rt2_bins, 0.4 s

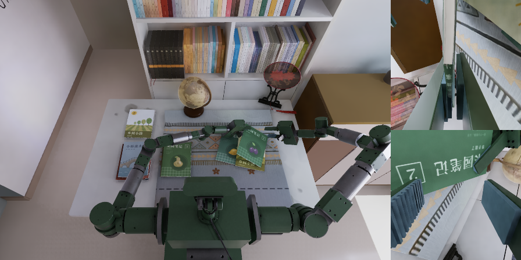R 539 -389 86, 41 74 -53, 25 47 85, 56. L 584 -279 66, 28 -89 -36, 11 40 -91, 3. Camera -191 36 1191, 56 1 -83, 0 -100 -1

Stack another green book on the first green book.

0 122 117 135 128 128 128 94 128 128 128 128 128 128 255
